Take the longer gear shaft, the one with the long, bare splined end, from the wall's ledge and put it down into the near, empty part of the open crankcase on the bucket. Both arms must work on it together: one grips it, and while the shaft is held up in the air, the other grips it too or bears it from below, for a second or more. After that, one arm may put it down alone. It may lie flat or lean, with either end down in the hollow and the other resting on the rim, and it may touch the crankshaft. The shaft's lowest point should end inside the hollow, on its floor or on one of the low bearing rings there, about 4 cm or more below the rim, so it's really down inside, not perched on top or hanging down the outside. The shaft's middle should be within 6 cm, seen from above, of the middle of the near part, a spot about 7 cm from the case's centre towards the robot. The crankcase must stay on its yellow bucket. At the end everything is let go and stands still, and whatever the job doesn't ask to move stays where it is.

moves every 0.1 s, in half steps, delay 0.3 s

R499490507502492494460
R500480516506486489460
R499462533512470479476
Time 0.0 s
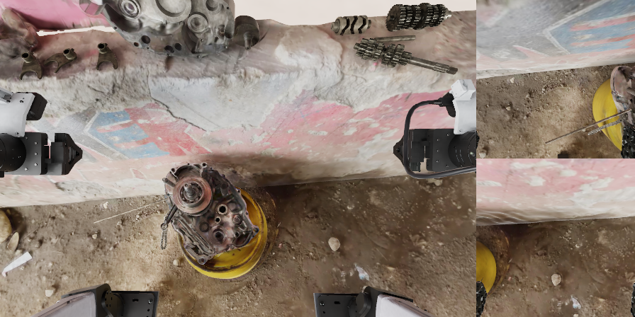C563 R588604306500587549600501499094 L416604306502588548600500496094

R498442547518458468500
R497428559522446459500
R499424566525440453500
R501426572527436450500
R500428577527436447500
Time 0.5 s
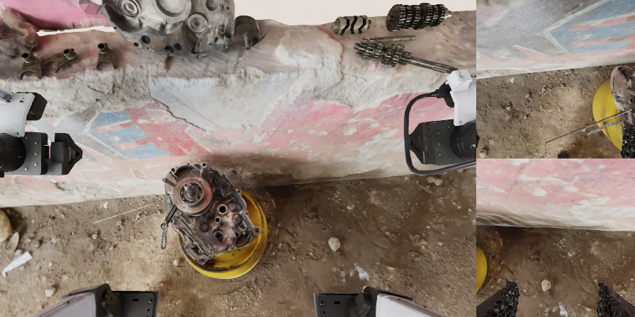C563 R587598312500585553598490515052 L416604306502588548600500496094

R499434581528434446500
R495436586530432447500
R495444586530432447500
R491448588531430448500
R487456584532432451500
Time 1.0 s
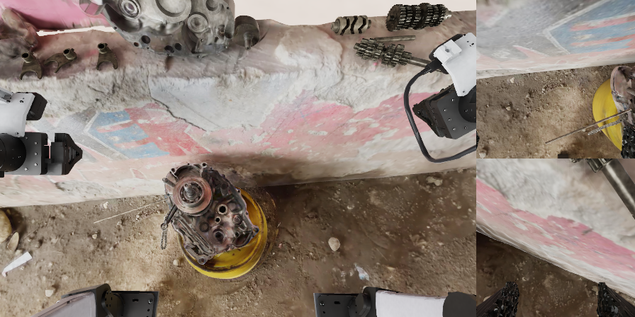C563 R589588325502577564580460546052 L416604306502588548600500496094

R486460581531432455500
R486462568530442463500
R485464560527452470500
R490468538522466482500
R492470527517478488500
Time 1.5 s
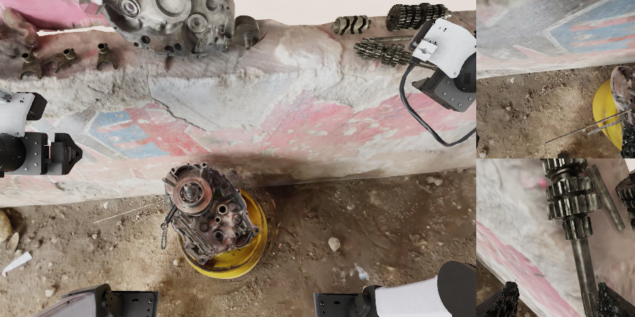C563 R588584340496569572544436564052 L416604306502588548600500496094

R495472516515486494500
R496474515512490497500
R496476512512492502500
R496476512512494502500
R497480510509496502500
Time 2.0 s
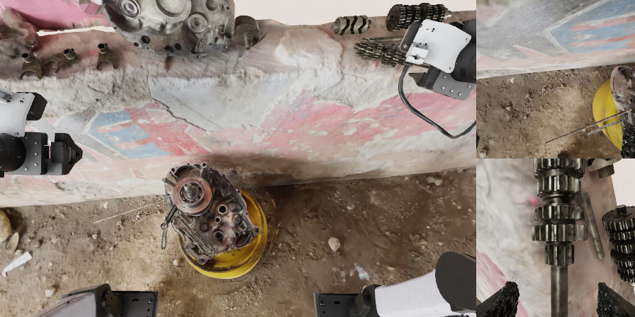C563 R588583344493566575530430565052 L416604306502588548600500496094

R499486507507498501500
R499492504
R502500501
hold
R501504498
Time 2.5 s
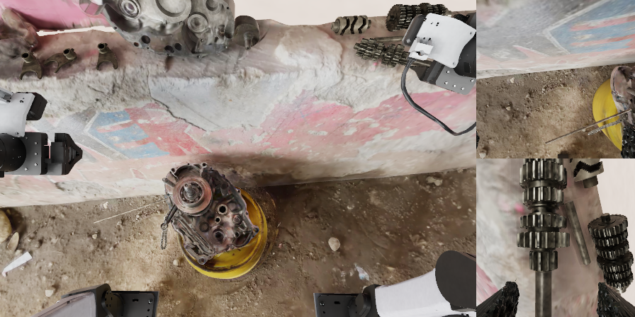C563 R587580345490562578529427562052 L416604306502588548600500496094

R501504498
R500504497
R500504497
R500504497
R500504497
R500504497
R500504497
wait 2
R500494497
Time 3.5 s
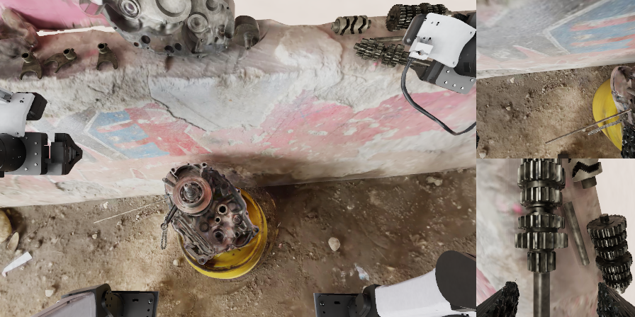C563 R587580345490562578529427562052 L416604306502588548600500496094

R501494498
R500494497
R500494497
R502502501
R502508507
R504518514
R505522519
R503518522
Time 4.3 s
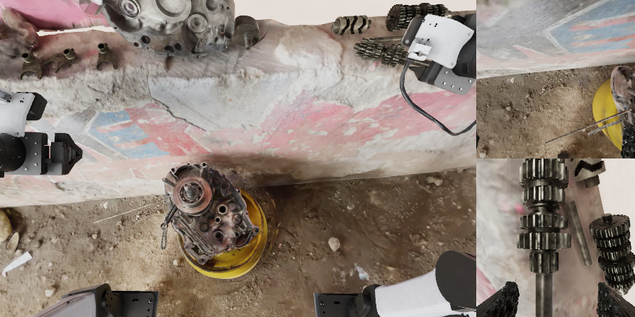C563 R587582346490563577529428563052 L416604306502588548600500496094

R500512523
R497506523
R498510524
R501510518
R498512519
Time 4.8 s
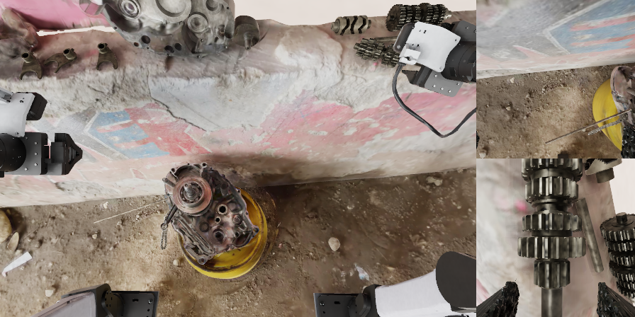C563 R588587350490563577529428563052 L416604306502588548600500496094

R497516520
R496516517
R494522513496500499493
R494530508494502501493
R494530508494502501500
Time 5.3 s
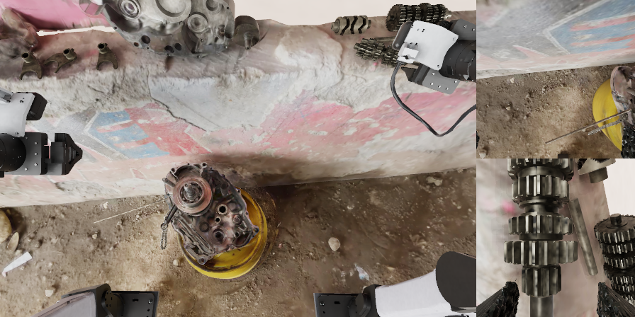C563 R588586351491561579529426561052 L416604306502588548600500496094

R493524505494502501490
R493508505500502500490
R493508505500502500482
R495508503500502500487
R495504503500502500469
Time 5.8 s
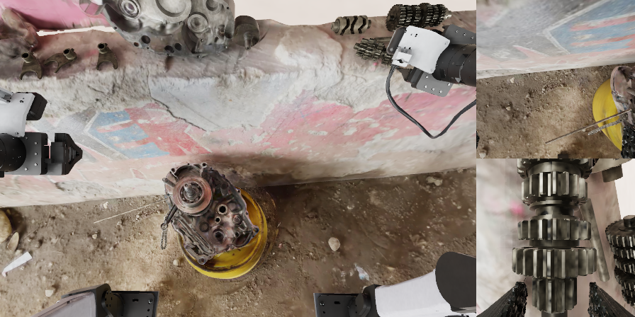C563 R588590352490562577529427562037 L416604306502588548600500496094

R494500501500502500476
R494500501500502500479
R494500501500502500479
R494500501500502500479
R496500502
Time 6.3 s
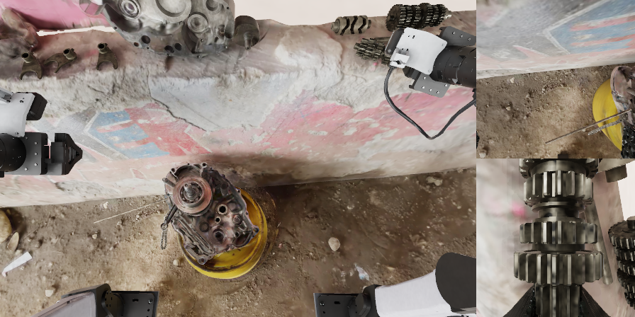C563 R588591353490562577529427562022 L416604306502588548600500496094

hold
hold
hold
hold
hold
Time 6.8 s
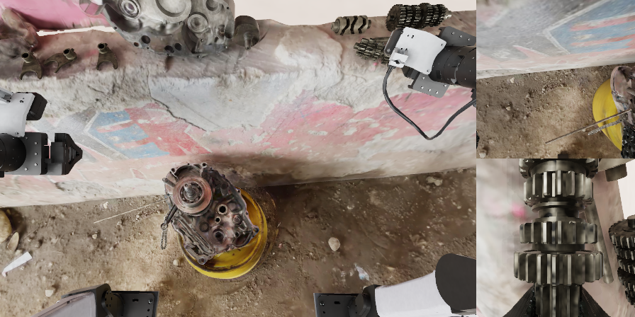C563 R588591353491563577530427562022 L416604306502588548600500496094

R497490500501498498490
R497482500504498498490
R497464498509498495490
R498446496515498494490
R492432481517502495490
R488420464517504498490
R470422432511512509490
R454424404504520521490
R431436378495532535490
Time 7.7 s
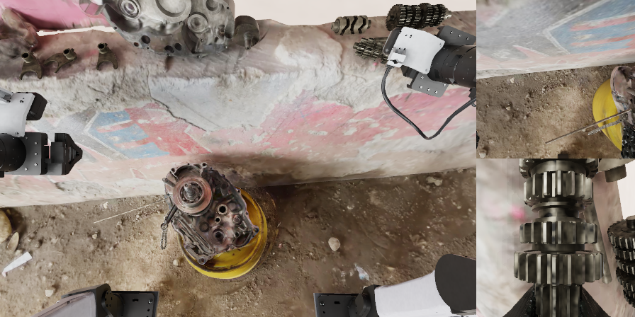C563 R587591352494563578529427562022 L416604306502588548600500496094

R420448372492542545490
R415468376487552551490 L518500494499500494460
R415488386483558556490 L534502489497498488460
R415506399481562556490 L567504474497498475473
R414514406481564556490 L594506460493496464493
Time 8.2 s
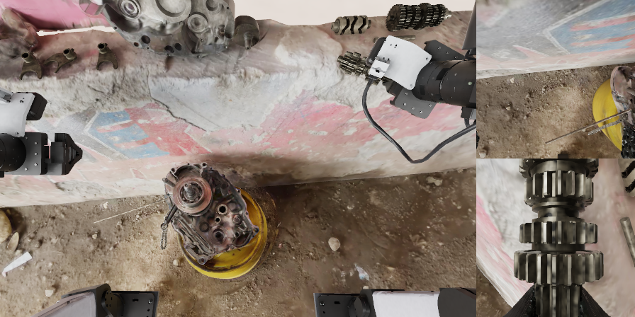C563 R570589332493573569546441567022 L416604306502588548600500496076

R412516414482566555490 L616508442493494454500
R412512422485568554490 L627506430493492448500
R411512429485568554490 L629512422491490444500
R409514435486568553490 L625510423491488441500
R407518441485568554490 L621512428492486440500
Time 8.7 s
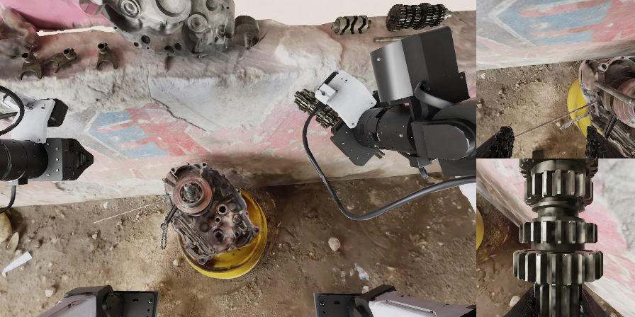C563 R545601311489586550574474562022 L432606301517587545598483495049

R403522445485568554490 L621510433493486438500
R398526454483568556490 L619508434493486438500
R388524464484568559490 L617506437494484437500
R379524472484568564490 L614504438494482434500
R368528476480568566490 L611504441492478430500
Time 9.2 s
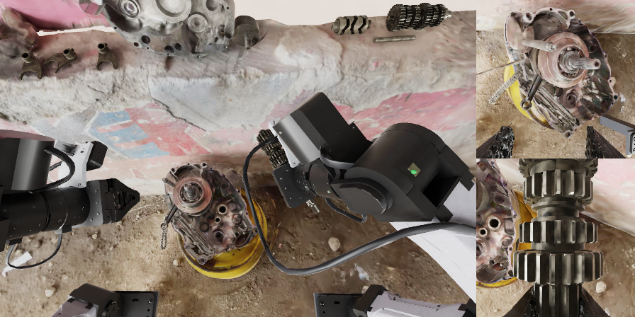C563 R523614293483592535592502539022 L455613283543581539589454499049

R370532480478566567490 L600500452494474431500
R373528486478562567490 L593494464494470431500
R394516498481554559490 L575482483496470438500
R410500507487544551490 L561472500497470443500
R434480522496532540490 L537462517498472458500
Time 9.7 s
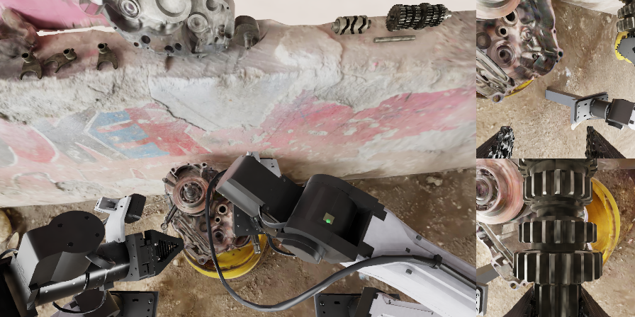C563 R503627280470592526595531503022 L475621264569565532569427502049

R452468528503520531490 L522460523502476468500
R466464529507512523490 L512462520503484477500
R473466527509508517490 L507470516504488483500
R477470525510506516490 L504478511506492487500
R479470527509504515490 L503480510504492488500
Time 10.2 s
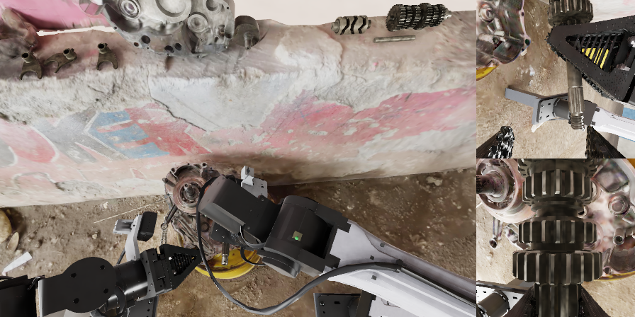C563 R494631278460589524588544482022 L482621262576553537553416511049

R481472523510502513490 L502484507505496491500
R487476520508502509490 L503488505502498494500
R492480514506500505490 L503496502
R494484511505500504490
R497484510
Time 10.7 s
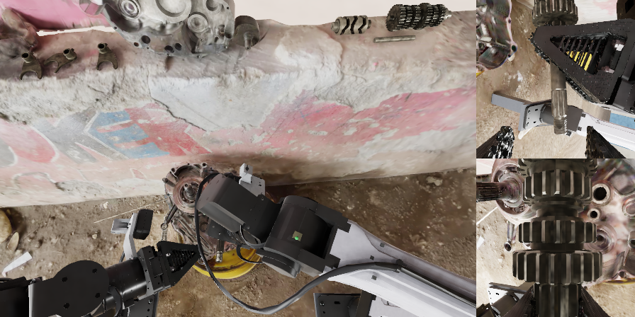C563 R491630279456586526585549482022 L483618264578548541548413511049

R498486509
R499488507
R501494506
R502500504
R503500502
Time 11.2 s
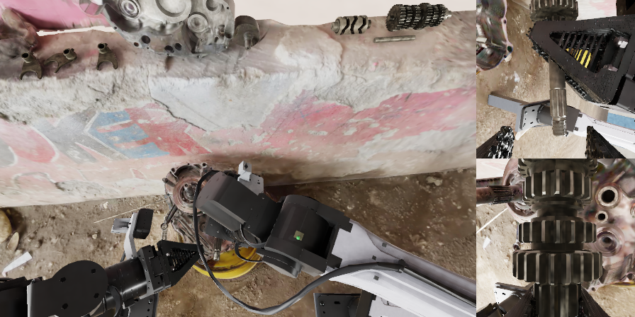C563 R491628280455585528584551482022 L483618264578548541548413511049

hold
hold
hold
L509504502500500503492
L518504507500500503492
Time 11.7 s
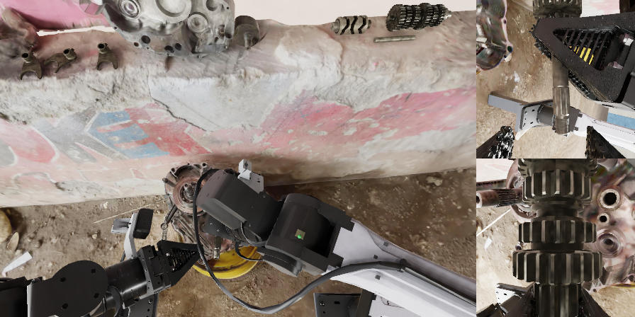C563 R491627280455585528584551483022 L483618264578548541548413511049

L530508514500500500491
L538506520500500500495
L532502515
L530500514
L524498512
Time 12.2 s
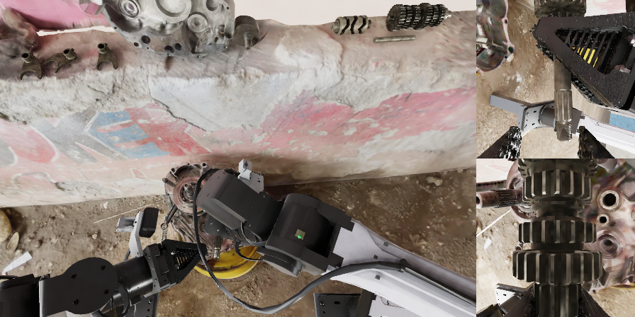C563 R491627280455585528585551483022 L486620265577549541549414512037

L524500512
L521504512
L521504512
L518504512
L520504511
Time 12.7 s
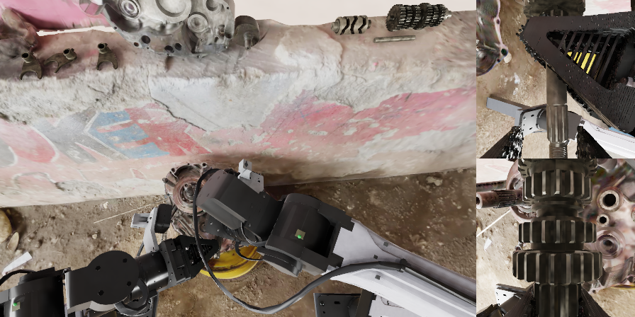C563 R491627280455585528585551483022 L490621267577549541549414512037

L515502507
L512500504
L507498503
L506498502501502498489
L504498501501502498489
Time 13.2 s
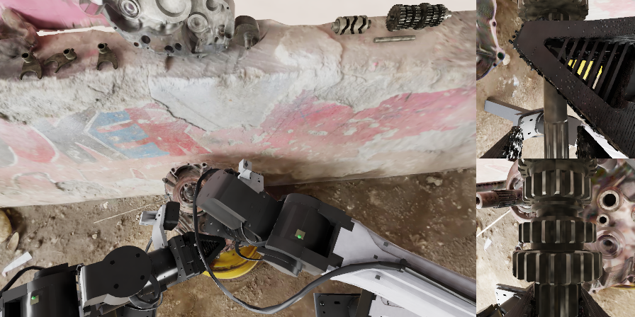C563 R491627280455585528585551483022 L493622268577549541549414512037

L504498501501502498494
L503500502
hold
hold
L501500498502502501487
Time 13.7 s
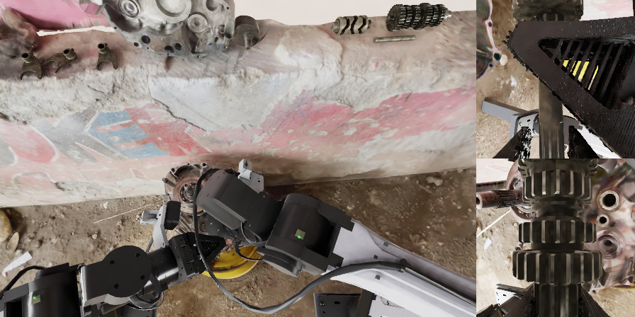C563 R491627280455585528585551483022 L493622269577548542548413512027

L500500497502502501487
L501500498502500501493
hold
hold
hold
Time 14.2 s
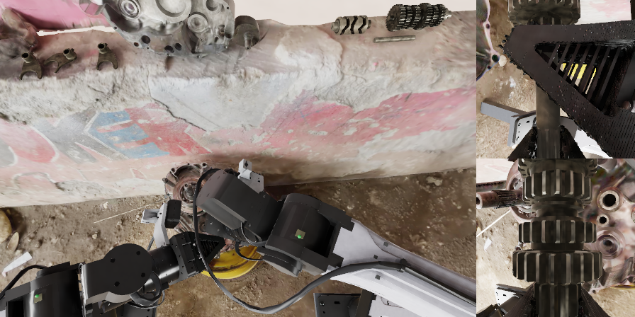C563 R491627280455585528585551483022 L493622269578547542548413511015

L498502499499500502492
L498502499499500502492
L498502499499500502493
hold
hold
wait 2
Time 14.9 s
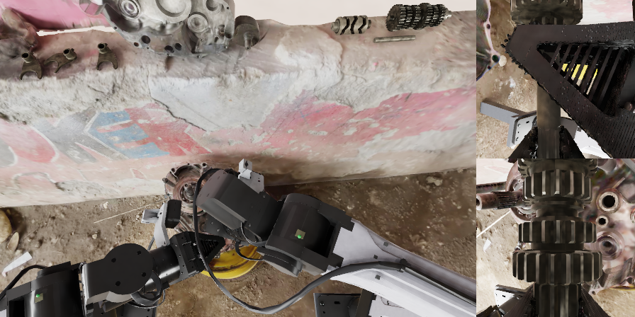C563 R491627280455585529585551483022 L493622269577548542548413512015

hold
hold
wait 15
L500502500502500501520
L500502500502500501520
L502498501500500497514
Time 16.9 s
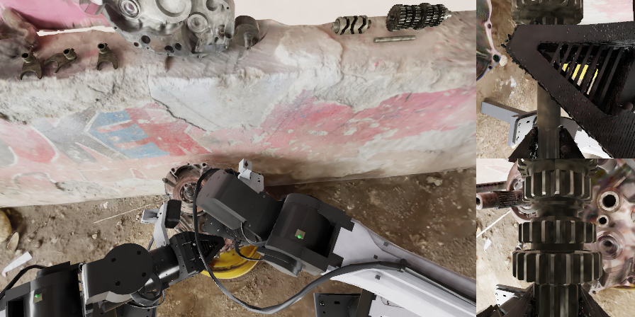C563 R491627280455585529585551483022 L493622269577548542548413512015

L506488502499498492500
L507486503497498490500
L507488503497496490500
L507488503497496490500
L507486503497496490500
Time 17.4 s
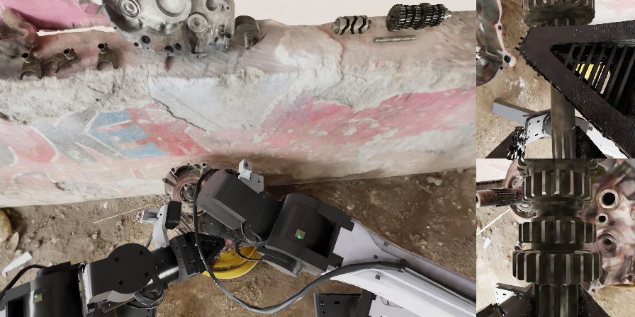C563 R491628280455585528585550483022 L492624269576551541552415510033

L497484498499498492500
L485480490
L463474486500498497500
L441464478500496497500
R500512500500504497490 L420462482500490497500
R500522497497506495490 L409462489501484496500
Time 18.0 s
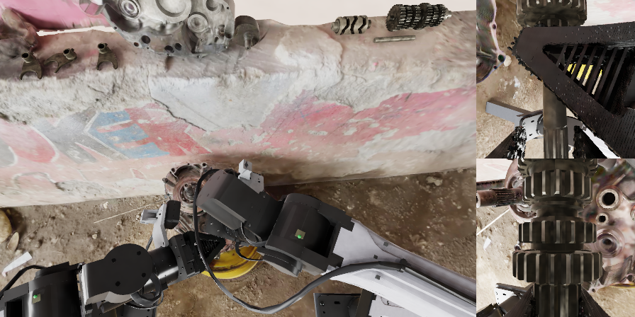C563 R491628280455585528585550483022 L492621268577548542548413511033

R500524497497504495490 L428484497500486503500
R499546492494508488490 L426492510500480503500
R501570486491510483490 L421494522502472501500
R502596481486514476490 L420492523503472500500
R506614474484514472490 L429492518503476500500
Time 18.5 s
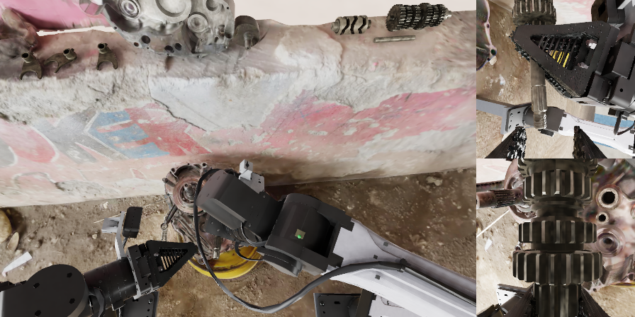C563 R491628280455585528584551480022 L480612265580540545541409510033

R507620475484514469490 L453498514500482503500
R510618478485512468490 L472506506499490504500
R511586486492510475490 L482504501499496504500
R513576490496506476490 L483500499
R516572490497504478490 L483500499
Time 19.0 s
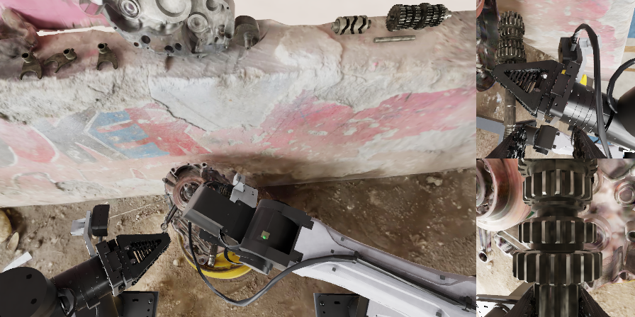C563 R489643276468592521588537470022 L471611268575538555536408514033

R516566493497502478490 L484500498
R519568492496500476490 L487498497
R523566490497500475490 L491498498
R523556490499500479490 L496500499
R523554490499498479490
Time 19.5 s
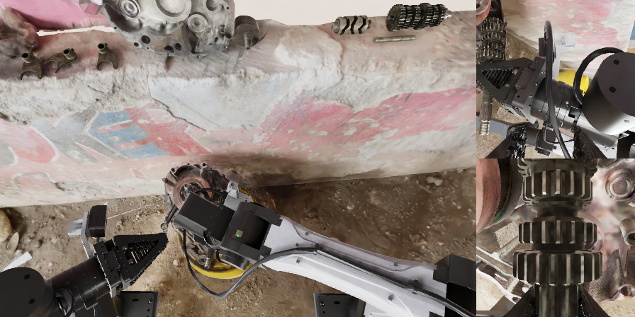C563 R488651276475595518590530468022 L469611268574538556537408514033

R523550490499498479490
R526552490499498479490
R526554490499498476490
R526550490500496477490
R527548488500496477490
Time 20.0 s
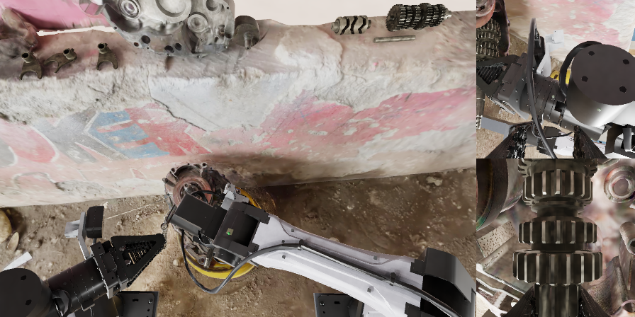C563 R488655276478596516591526467022 L469611267573539556538409515033

R527544488499496479490
R527542488501496480490
R529540490501496480490
R529536490501496480490
R530536488501496480490
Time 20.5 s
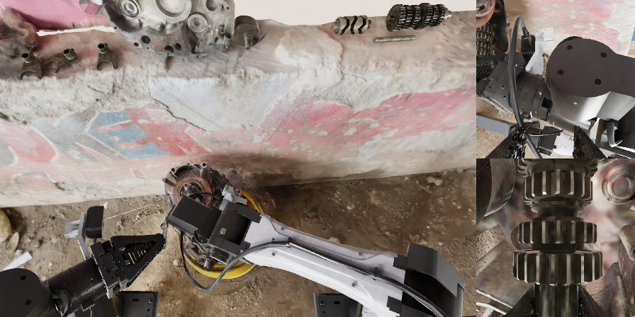C563 R487658276481597516591524467022 L469611267573539556538409515033

R530536488501496480490
R530534488501496480490
R530532488499496482490
R527524491500498484490
R526520493497500488490
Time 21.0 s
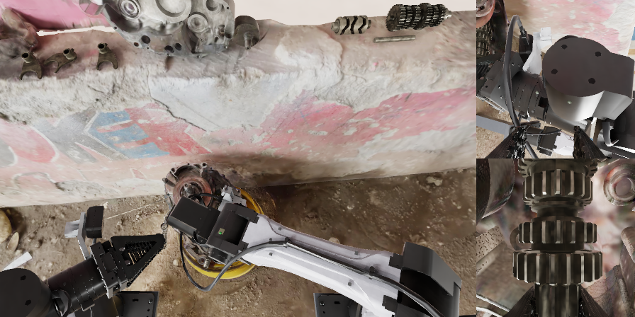C563 R487660276482597516592522468022 L469611267573539556538409515033

R525520494496502489490
R523518493495502491490
R519516492493502492490
R516514493492502494490
R516514493492502494490
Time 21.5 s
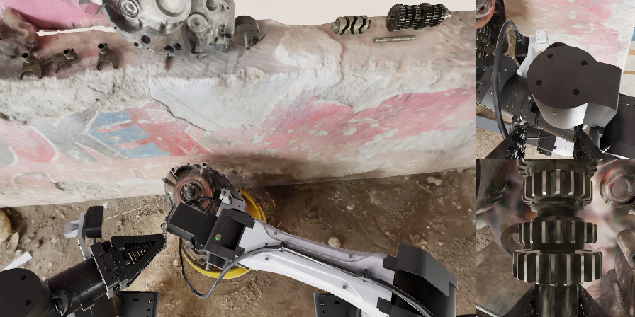C563 R488661275484597519594521471022 L468611268573539556538409515033

R516514493492502494514
R516514493492502494511
R516512493492502494509
R506504492495502496500
R503504490495500496500
R503504490
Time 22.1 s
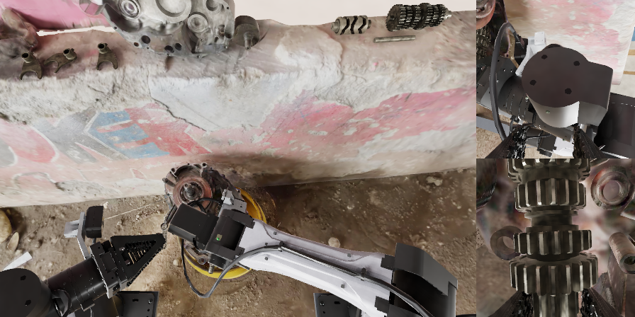C563 R490662276486597519594519470032 L468611268573539556538409515033

R503504490495500496508
R502502491495500496508
R505504491495500496505
R509504489495498496500
R509504489495498496500
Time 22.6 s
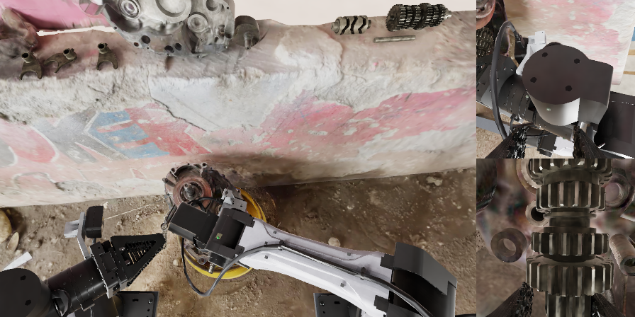C563 R489662276486597519593520470038 L468611268573539556538409515033

R510504490495498496500
R510500490497500495500
R510496490497500495500
R513480487497498495500
R515462484
R521432483497500498500
R525408484499500502500
R533378493503498510500
R538354500506498518500
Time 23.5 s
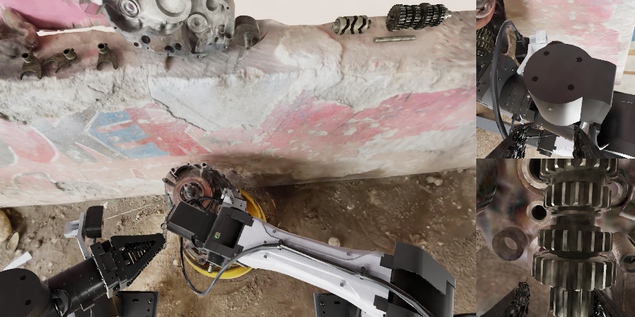C563 R490660275488598517594516469039 L468611268573539556538409515033

R538340510510496526500
R527338527514496534500
R516360528515494535500
R508384525515492532500
R493416518514492527500
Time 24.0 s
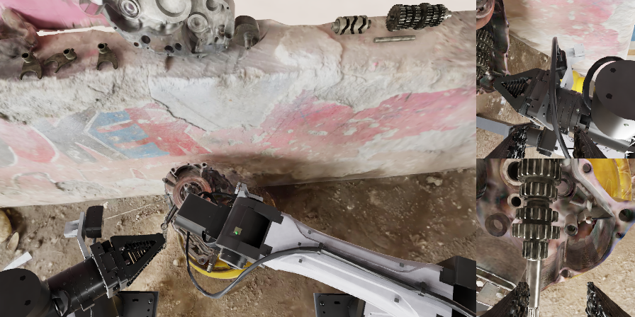C563 R500642274489598514593515468039 L468611268573539556538408514033

R482434516514492524500
R475442516514494524500
R471444517516494525500
R469446519517496527500
R468446521517496527500
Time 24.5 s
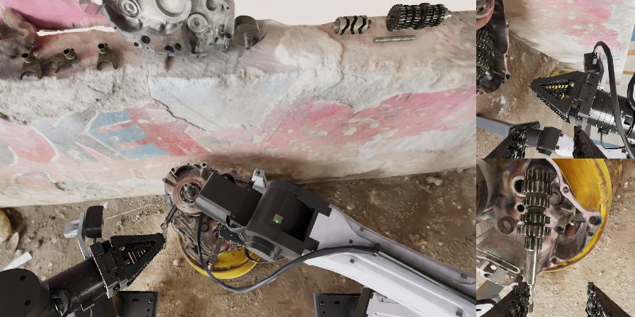C563 R505634275487598514593517469039 L468611268573539556538408514033

R469450519516498525500
R472460519512498523500
R478478515509498515500
R483494512505500509500
R485500509503500505500
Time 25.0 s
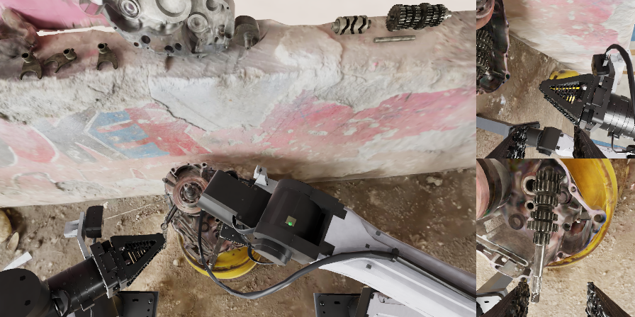C563 R504628275480596518593525471039 L468611268573539556538408514033

R491502505
R496504502
R500504500
R501506498
R501506498
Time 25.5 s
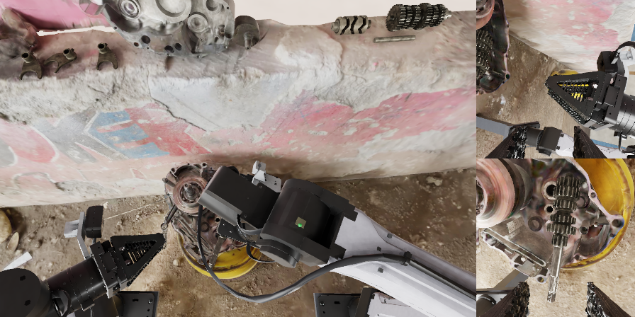C563 R501627277475595520591530473039 L468611268573539556538408514033

R501506498
R501506498
R501506498
R501504498
R501506498
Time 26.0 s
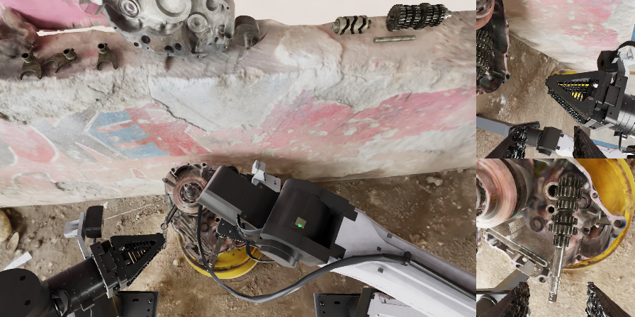C563 R501627277475595520591530473039 L468611268573539556538408514033

R501504498
R501504498
R501504498
R501504498
R501504498
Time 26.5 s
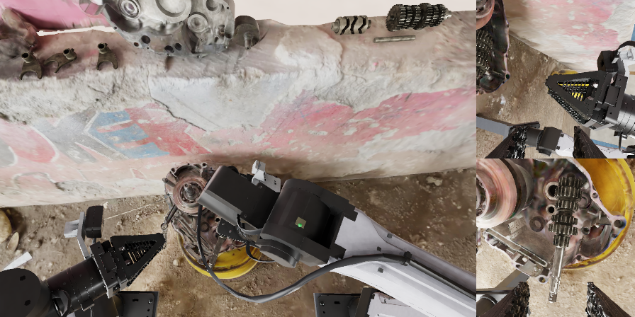C563 R501627277475595520591530473039 L468611268573539556538408514033

R501504498
R501504498
R503504500
hold
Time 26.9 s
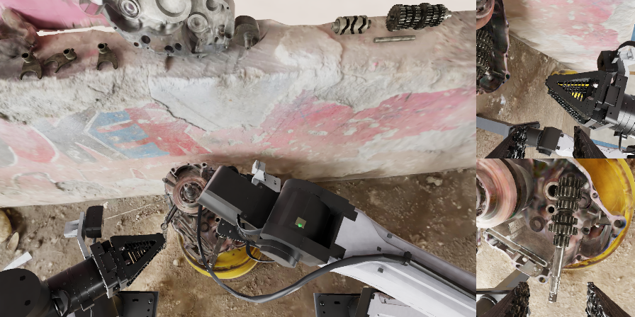C563 R501627277475595520591530473039 L468611268573539556538408514033

done
